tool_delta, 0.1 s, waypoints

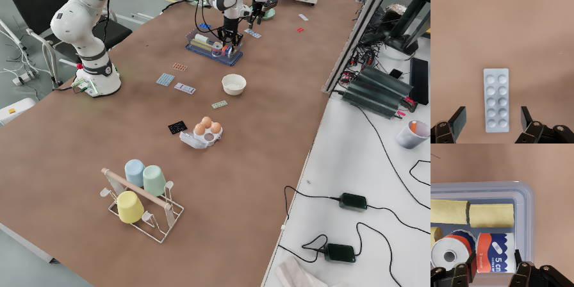R 104 772 1202, 0 100 0, 87 0 -49, 50. L 277 795 1486, 0 100 -1, -70 -1 -71, 74. Camera 848, 3 81 59, 100 -4 0

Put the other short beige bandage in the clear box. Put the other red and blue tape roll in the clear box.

R499498500500500500460 L498500500500498500499
